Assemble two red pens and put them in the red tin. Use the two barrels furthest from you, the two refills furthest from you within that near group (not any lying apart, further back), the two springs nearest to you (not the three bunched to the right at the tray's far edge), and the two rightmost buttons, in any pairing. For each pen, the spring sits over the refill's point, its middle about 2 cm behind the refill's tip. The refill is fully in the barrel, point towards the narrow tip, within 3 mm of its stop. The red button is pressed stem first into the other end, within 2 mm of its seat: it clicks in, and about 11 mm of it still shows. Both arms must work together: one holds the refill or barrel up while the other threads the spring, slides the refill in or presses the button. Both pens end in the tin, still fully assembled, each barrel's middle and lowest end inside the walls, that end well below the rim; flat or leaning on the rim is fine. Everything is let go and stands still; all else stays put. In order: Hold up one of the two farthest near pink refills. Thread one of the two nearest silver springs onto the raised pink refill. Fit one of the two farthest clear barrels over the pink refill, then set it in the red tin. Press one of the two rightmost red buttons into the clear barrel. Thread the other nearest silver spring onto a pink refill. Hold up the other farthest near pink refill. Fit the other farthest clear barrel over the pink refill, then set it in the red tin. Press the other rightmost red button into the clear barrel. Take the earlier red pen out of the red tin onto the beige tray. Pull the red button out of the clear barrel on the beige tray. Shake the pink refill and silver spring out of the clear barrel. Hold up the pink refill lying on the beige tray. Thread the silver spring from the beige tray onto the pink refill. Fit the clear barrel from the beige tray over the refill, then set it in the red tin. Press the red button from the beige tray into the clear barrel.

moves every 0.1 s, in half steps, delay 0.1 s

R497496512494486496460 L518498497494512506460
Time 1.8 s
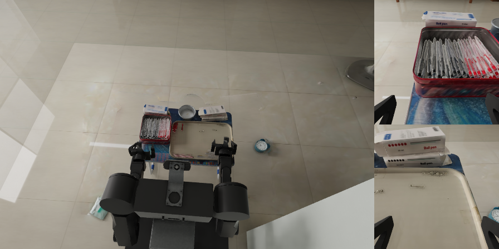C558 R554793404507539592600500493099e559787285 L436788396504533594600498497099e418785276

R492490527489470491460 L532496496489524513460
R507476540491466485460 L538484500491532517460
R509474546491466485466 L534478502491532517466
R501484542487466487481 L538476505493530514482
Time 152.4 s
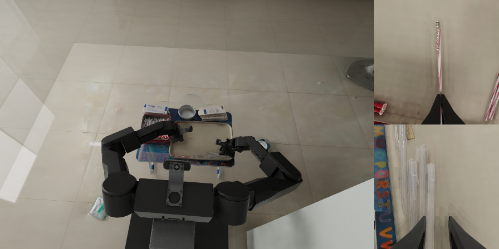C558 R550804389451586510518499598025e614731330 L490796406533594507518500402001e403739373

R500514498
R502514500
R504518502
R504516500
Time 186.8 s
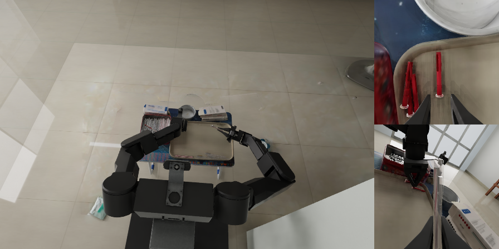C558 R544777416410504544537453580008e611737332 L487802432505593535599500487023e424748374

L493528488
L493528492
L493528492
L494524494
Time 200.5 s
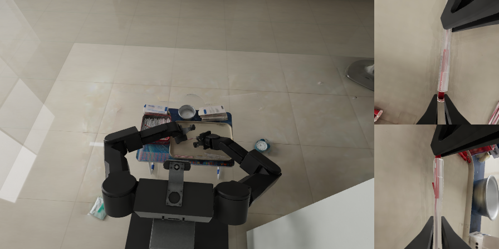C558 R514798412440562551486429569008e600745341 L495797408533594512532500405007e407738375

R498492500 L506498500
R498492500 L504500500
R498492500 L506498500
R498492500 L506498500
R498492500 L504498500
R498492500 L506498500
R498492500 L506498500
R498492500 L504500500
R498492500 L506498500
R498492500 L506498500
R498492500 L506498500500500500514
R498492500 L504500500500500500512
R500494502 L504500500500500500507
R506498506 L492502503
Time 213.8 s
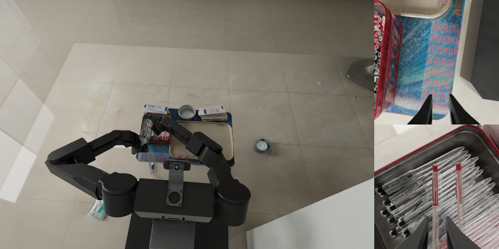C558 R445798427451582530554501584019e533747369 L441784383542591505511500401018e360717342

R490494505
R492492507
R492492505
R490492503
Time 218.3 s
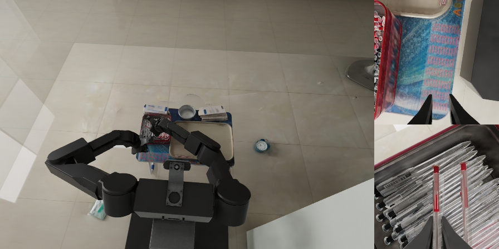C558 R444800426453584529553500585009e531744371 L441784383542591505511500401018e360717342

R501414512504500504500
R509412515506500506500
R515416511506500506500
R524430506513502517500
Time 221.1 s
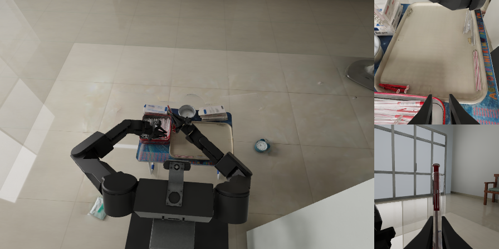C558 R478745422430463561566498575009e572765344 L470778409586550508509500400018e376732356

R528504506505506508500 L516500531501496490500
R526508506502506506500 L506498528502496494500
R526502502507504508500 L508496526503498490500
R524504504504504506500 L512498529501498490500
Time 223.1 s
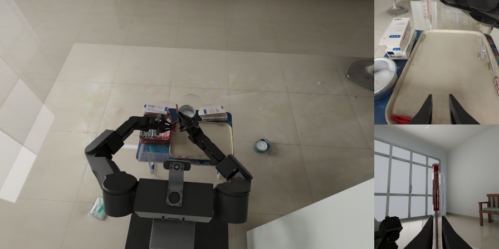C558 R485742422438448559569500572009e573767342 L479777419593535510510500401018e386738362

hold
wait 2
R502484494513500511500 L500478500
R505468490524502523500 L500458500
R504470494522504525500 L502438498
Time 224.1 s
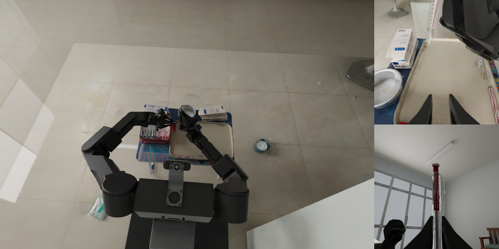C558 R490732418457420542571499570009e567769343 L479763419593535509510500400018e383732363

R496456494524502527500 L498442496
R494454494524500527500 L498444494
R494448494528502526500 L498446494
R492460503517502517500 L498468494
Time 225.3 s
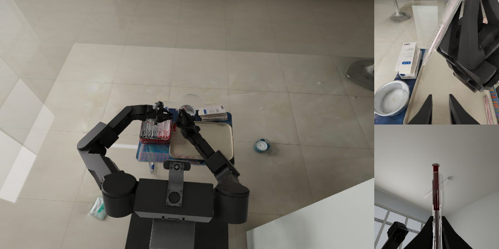C558 R490724415476406525572500569009e558769347 L479750419593534510510501401018e381728363

hold
hold
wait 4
R504506502489500489500
R508512503478498477500
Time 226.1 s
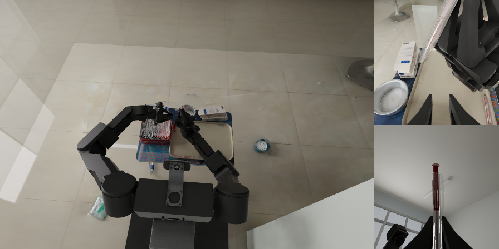C558 R488725417472408529572500569009e560769346 L479750419593534510510501401018e381728363

R523512488480496475500
R531520486478498473500
R527528486476498473500
R521524483478496473500
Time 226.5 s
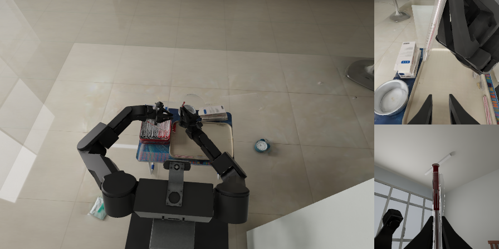C558 R492726419456421543571499570009e569767344 L479750419593534510510501401018e381728363

R521520487478496473500
R521520485478496473500
R519522483476496473500
R519522483476496473500
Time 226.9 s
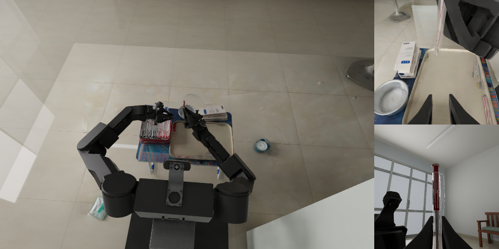C558 R494730420441441555570498572009e579764340 L479750419593534510510501401018e381728363

R519520483478496473500
R519520485478496473500
R519516487478496473500e543478483
R519512487478496473500e541476487
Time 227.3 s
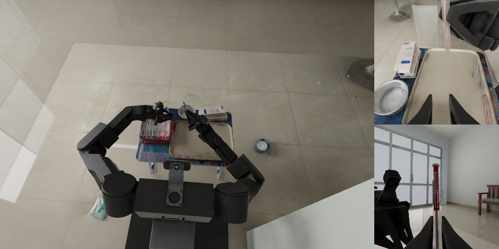C558 R496736419430466563567499574009e588760338 L479750419593534510510501401018e381728363

R521504489480496475500
R524500494482496473500
R524502494482496471500
R522504493482498471500
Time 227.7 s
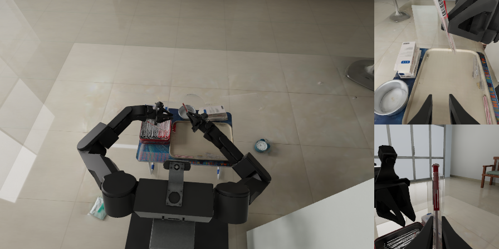C558 R500739419424491565565500576009e593755338 L479750419593534510510501401018e381728363

R513500491491498485500
R509498489491496487500
R511512491485498481500
R518502493491498481500
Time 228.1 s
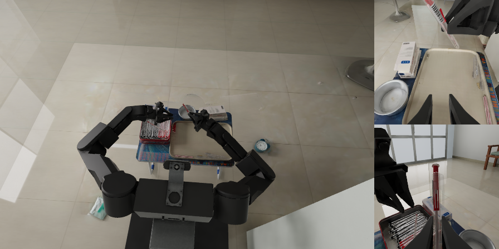C558 R501741419423508564564500577009e596750339 L479750419593534510510501401018e381728363

R518502493489498483500
R516508495485498479500
R516506495487498481500
R512498495528488464500
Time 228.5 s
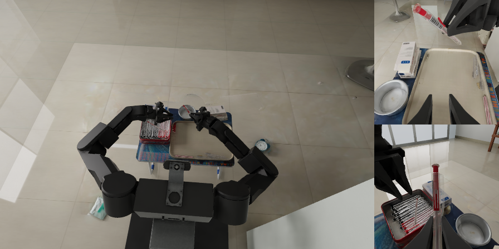C558 R503743419424524561563501578009e599745342 L479750419593534510510501401018e381728363

R512500493564478444500
R516506497570478439500e524458504
R518506501570478439500e520464503
R514508499568478441500
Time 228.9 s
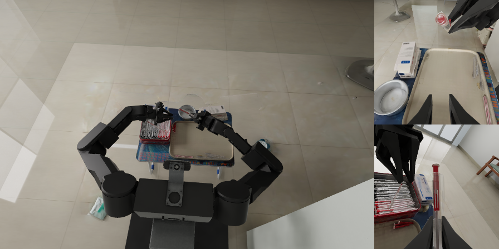C558 R502742418424524560535437570009e602737345 L479750419593534510510501401018e381728363

R516504501568478441500
R514502497570478439500
R509502491570476439500
R503500484570472441500
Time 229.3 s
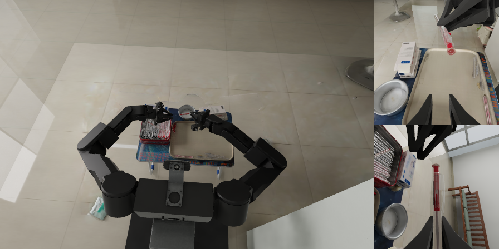C558 R504743420425525561489404526009e604730347 L479750419593534510510501401018e381728363

R505502486570474441500
R507504488568476439500
R505504488568474439500
R505502488568474441500
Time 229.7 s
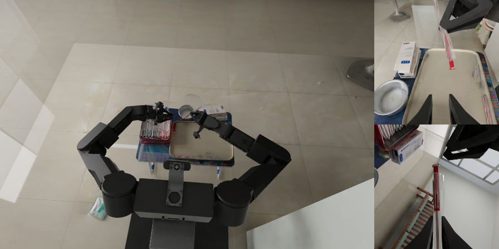C558 R503742420425524561448421468009e604722350 L479750419593534510510501401018e381728363

R509506489568476441500e510466501
R511510487568476439500e508468499
R511508489568476441500
R512506493536486468500
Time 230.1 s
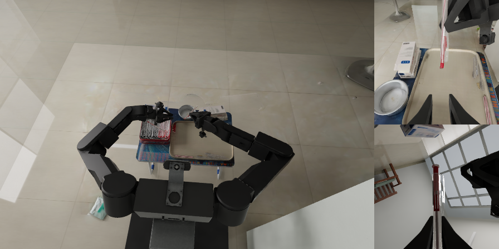C558 R502742419424524560435479427009e604715352 L479750419593534510510501401018e381728363

R516506497505500492500
R516508497
R514506497
R514506497
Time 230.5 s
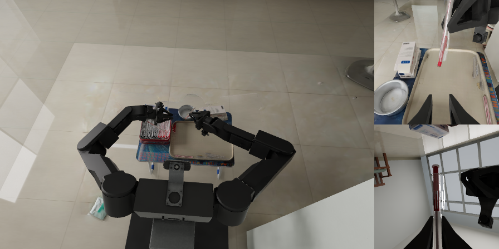C558 R502742419424525560436483425009e605713353 L479750419593534510510501401018e381728363

R514506497
R510506495
R504504496
R498502494
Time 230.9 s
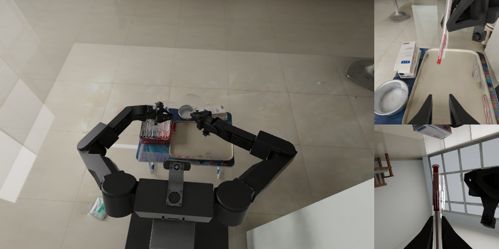C558 R504742419425525561435484426009e605712352 L479750419593534510510501401018e381728363

R500502496
hold
hold
hold
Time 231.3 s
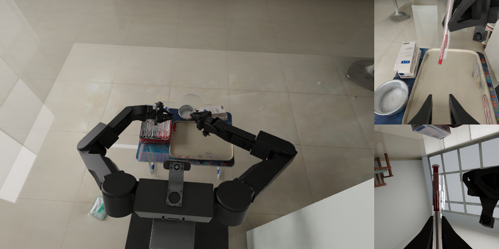C558 R504742419425525561435484426009e606713352 L479750419593534510510501401018e381728363

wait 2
R500500500468510526500
R500502500435522552500
R500498500432526559500
R494498496432524559500
R490494499432524559500
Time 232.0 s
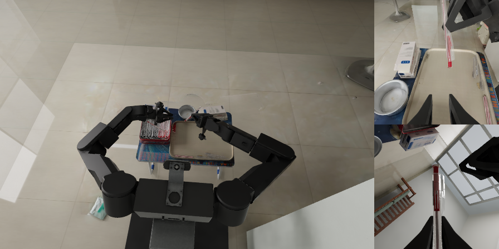C558 R506744419426528561443427463009e606719349 L479750419593534510510501401018e381728363

R486492499432524561500
R480492499432522563500
R484496501432524561500
R490498507432526561500e477570485
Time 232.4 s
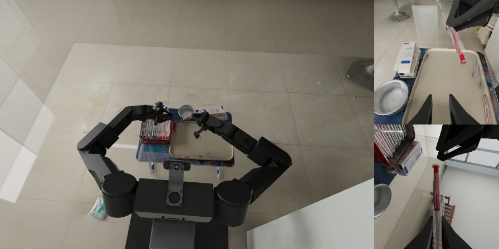C558 R505743417425527560481404520009e605729346 L479750419593534510510501401018e381728363

R495500510430526561500e475574484
R497506512428528561500
R497502514430528559500
R497504512428528561500
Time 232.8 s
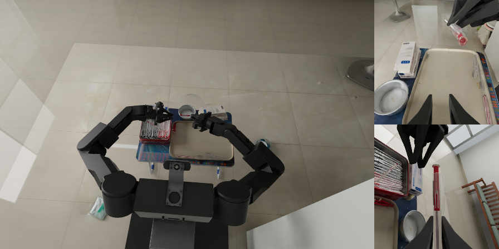C558 R505742417424527560527430566009e601741342 L479750419593534510510501401018e381728363

R497506510428528561500
R497510508428526559500
R494510506428526561500
R488494507467512550500e457564479 L516508499499504488495
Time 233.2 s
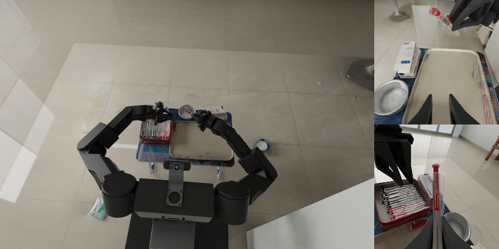C558 R505742418425527561562493578009e596751338 L479750419593534510510501401018e381729363

R480480499510500537500 L534518498501506478495
R484478505520500535500 L542536501499504478492
R489484509518500533500 L548532497496506476494
R489488511516500531500 L542526503498504476495
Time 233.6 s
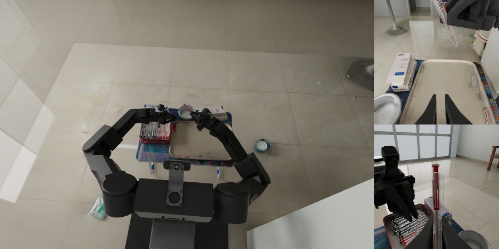C558 R502735417421499561561498579009e591759335 L486754417598518505505500400004e386736364

R487488509518498531500 L541526507500504476500
R489486509518498533500 L542528505498504476500
R489488513516500533500 L542528505496504476500
R489492511514500531500 L538528504499504480500
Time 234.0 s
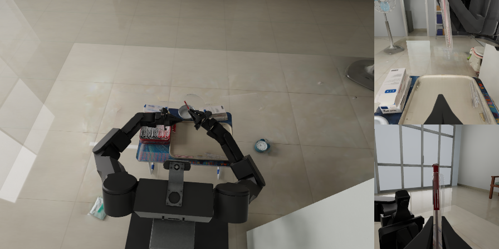C558 R500729417422470556559497581009e586764334 L494757417600499500501501400000e395743365

R489496511512500525500 L532524506499502482500
R493500512507500520500 L526520504499502486500
R497506512501502512500 L516514505498502494500
R495506510503502510500 L514510503498502494500
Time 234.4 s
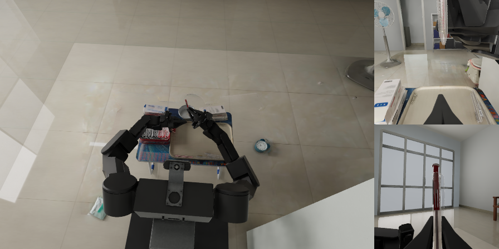C558 R499726417427456551558498581009e581767335 L499761417599489498498500400000e402748366

R494502506505500514500 L514508503499500492500
R493504509503500514500 L520512503500502494500
R493504509503502512500 L520512499500502494500
R493502509503500512500 L518512503500502494500
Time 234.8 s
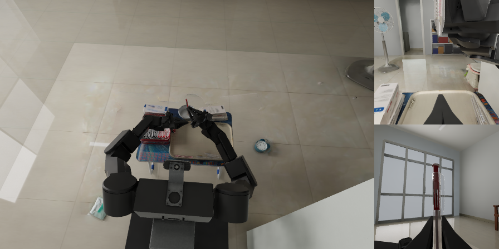C558 R499724417430447548558497581009e579768335 L501762417598483497497500400000e405749367

R493502509503500512500 L516512499499502492500
R495506510501502508500 L514510501
R497508508 L510510499
R496508506 L506508500
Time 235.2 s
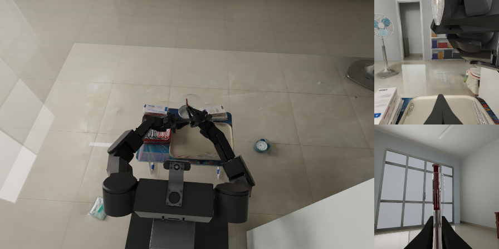C558 R498723417433443546558498581009e577769336 L503762418598478497497500400000e408750368

R497508508 L506508500
R497508508 L506506498
R496508506 L506506498
R496508504 L504504498
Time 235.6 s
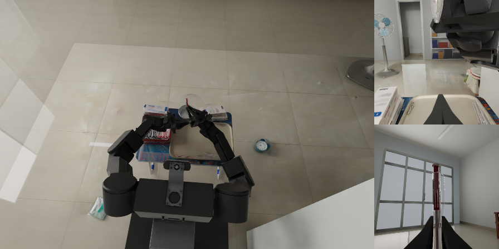C558 R498724418433442547558499581009e576769336 L503762418598479497497500400000e408750368

R498506502 L504502498
R500504502
hold
hold
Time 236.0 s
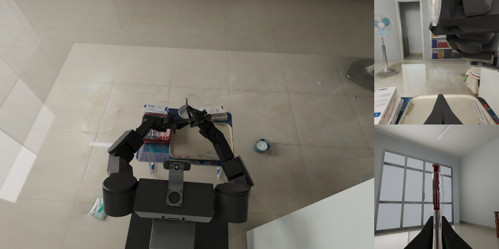C558 R498724418433442548558499581009e576769336 L503763418598479497497500400000e408750368

R500500500498500500509
hold
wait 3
L502470502
L504442506
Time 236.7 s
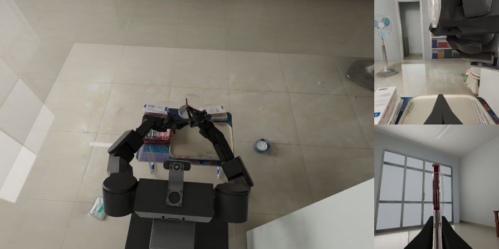C558 R498725418433443548559500581009e576770336 L504763418598480497497498400000e408750368

L503422508
L497432512508500497500
L489436515508498499500
L485444513
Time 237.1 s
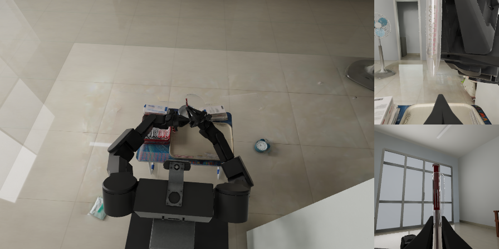C558 R498725418433443548559500581009e576770336 L507753417598479496495498400000e408748369

L483450509506498500500
L485452509506498498500
L487456511
L487462511
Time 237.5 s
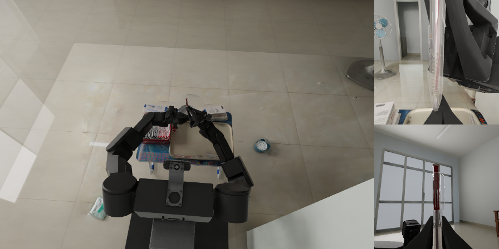C558 R498725418433443548559500581009e576770336 L506748417598480495495498400000e407747370

L487460511
L487456511506498498500
R498504500 L485454511506498498500
R500504502 L485452513506498498500
